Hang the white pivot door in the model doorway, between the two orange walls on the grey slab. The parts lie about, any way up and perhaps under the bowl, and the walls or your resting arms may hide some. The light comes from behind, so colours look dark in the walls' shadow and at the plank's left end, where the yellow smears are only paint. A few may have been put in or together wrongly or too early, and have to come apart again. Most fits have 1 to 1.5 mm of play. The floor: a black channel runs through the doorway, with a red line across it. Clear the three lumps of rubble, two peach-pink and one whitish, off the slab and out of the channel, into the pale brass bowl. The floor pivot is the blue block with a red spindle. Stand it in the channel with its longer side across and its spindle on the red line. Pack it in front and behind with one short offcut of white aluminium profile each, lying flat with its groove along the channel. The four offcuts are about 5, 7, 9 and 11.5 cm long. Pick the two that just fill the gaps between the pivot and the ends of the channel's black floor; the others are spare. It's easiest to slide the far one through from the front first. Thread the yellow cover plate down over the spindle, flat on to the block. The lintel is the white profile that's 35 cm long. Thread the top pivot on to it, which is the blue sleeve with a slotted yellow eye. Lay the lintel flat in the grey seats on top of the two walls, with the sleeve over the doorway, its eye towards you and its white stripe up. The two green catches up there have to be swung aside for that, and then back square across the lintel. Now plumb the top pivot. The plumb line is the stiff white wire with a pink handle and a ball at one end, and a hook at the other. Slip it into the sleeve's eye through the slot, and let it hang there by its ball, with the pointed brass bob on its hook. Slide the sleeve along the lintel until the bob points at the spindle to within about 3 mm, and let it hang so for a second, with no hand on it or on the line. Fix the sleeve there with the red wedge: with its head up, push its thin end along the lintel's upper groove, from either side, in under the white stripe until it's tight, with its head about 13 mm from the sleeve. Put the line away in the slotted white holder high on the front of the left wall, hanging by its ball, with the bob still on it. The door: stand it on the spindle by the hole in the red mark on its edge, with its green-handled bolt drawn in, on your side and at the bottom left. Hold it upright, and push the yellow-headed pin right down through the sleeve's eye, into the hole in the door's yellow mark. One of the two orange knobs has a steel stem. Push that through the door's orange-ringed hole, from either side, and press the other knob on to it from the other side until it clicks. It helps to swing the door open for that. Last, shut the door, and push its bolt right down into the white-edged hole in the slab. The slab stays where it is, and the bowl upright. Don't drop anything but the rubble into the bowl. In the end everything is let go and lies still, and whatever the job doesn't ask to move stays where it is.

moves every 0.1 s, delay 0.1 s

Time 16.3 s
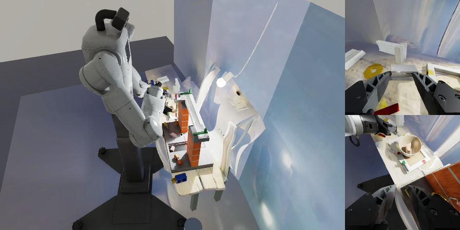C544 R484741497513590542596500471031e473665394 L492760582572550548556500417048e407660569

R519501434494503501500e504464457
R523501433490502502500
R525499442487502504500
R525499447483501505500
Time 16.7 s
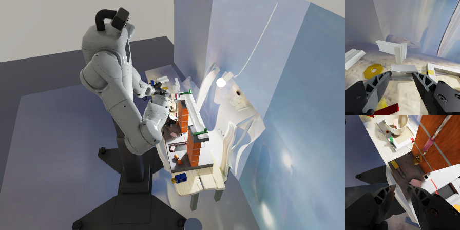C544 R490742470510594531595501468031e474653379 L492760582572550548556500417048e407660569

R525501459482500504500
R523504465482500504500
R519514475486499503500
R520523479489498501500
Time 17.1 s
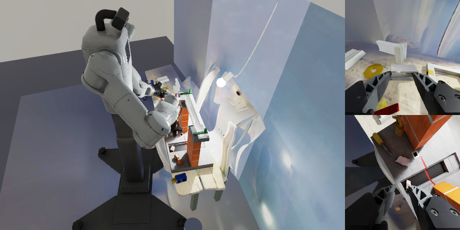C544 R498744454502600508594501467031e482644380 L492760582572550548556500417048e407660569

R508517489494499501500e513495515
R502505497e508495508
R502499500
hold
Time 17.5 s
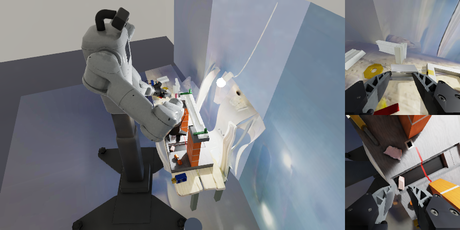C544 R501749449501600500595499468031e488642385 L492760582572550548556500417048e407660569

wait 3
R500510501
R500521501
R499525499
R498523499e510500517
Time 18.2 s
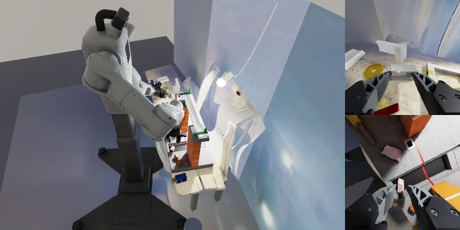C544 R501754450501600501595499468031e488643388 L492760582572550548555500417048e407660569

R499517499e512495516
R503510496
R503504498
hold
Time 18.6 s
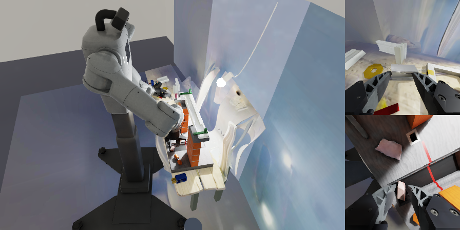C544 R501760450501600500595499468031e491643392 L492760582572550548555500417048e407660569

R500501500500500501469
R500501499500500501469
R502500499499500500483
R502500499499500499484
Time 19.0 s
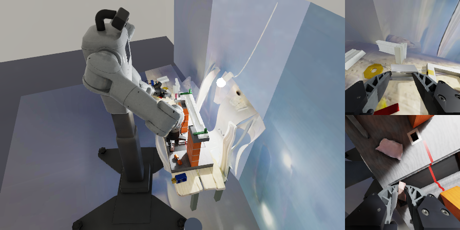C544 R500760450499600501595501468017e491643392 L492760582572550548556500417048e407660569

R502500499500500499484
R500500499500500500484
hold
hold
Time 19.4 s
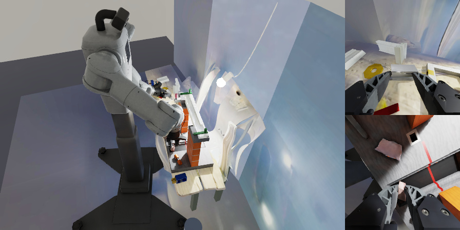C544 R501760450500600500595500468017e491642392 L492760582572550548555500417048e407660569

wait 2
R500486499
R500471499
R496465509511501496490
R490466516520501493490e487475463
R478473530523502492490e483489469
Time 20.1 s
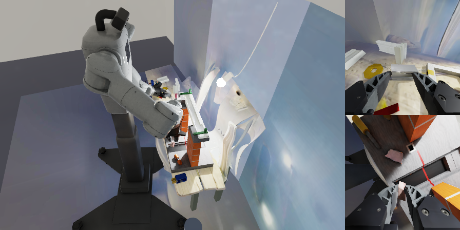C544 R500749452504599510595500468017e489639385 L492760582572550548555500417048e407660569

R474479544524502491490
R468488556520501494490
R470494560513501495490
R473495568507498496490e500541534
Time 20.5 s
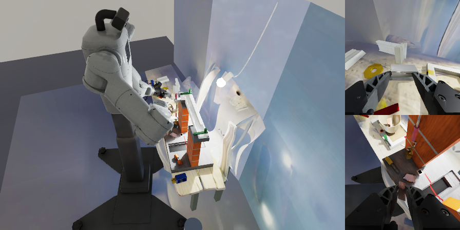C544 R491742470517591538593497465017e484641381 L492760582572550548555500417048e407660569

R474496569503496498490e500542543
R485495572503498498490
R493494572502499497490
R507493570502501496490
